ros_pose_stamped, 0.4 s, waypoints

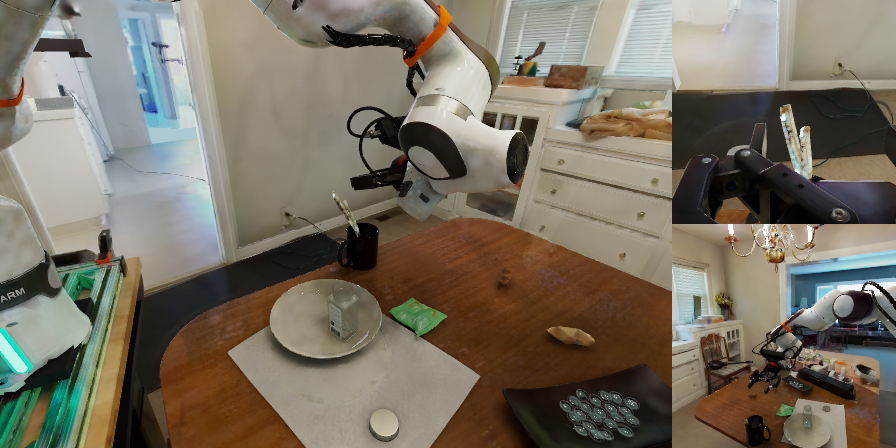R 622 94 237, -17 93 -34, 98 18 0, 87. Camera 285 -527 485, 34 82 -46, 92 -39 -2
pose: {position: {x: 0.6224, y: 0.0943, z: 0.2371}, orientation: {x: -0.524, y: -0.628, z: -0.368, w: 0.442}}
gripper: {position: 0.0869}

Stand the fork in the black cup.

finished: true
